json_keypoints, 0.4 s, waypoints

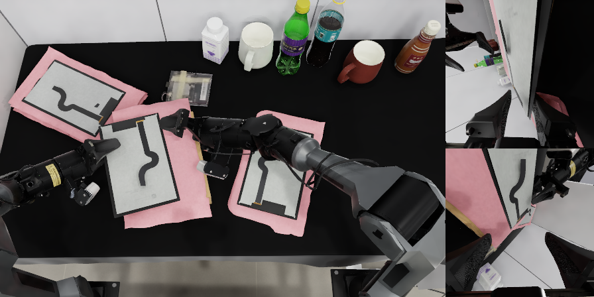R 333 80 145, 34 79 -51, -9 57 82, 100. L 320 247 86, 55 -71 -44, -9 47 -88, 37. Camera -11 -3 857, 39 0 -92, -4 -100 -1
{"right": {"points": [292.5, -14.4, 207.1, 338.1, 46.2, 96.5, 327.8, 114.3, 194.3]}, "left": {"points": [253.9, 332.3, 139.4, 317.0, 260.3, 61.6, 322.1, 233.5, 111.2]}}

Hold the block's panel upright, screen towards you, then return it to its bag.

{"right": {"points": [291.6, -14.2, 207.5, 336.3, 47.0, 96.9, 325.9, 114.8, 194.9]}, "left": {"points": [254.5, 335.2, 139.0, 318.4, 264.3, 61.1, 323.6, 237.4, 110.1]}}
